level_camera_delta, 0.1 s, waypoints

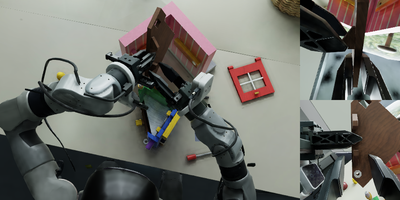R 15 669 242, -67 -18 72, 56 50 66, 35. L -1 651 272, 55 48 68, -83 28 48, 10. Camera 936, 0 97 25, 100 0 0

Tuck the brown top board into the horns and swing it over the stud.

R500501499500500500509 L502499499499502500490
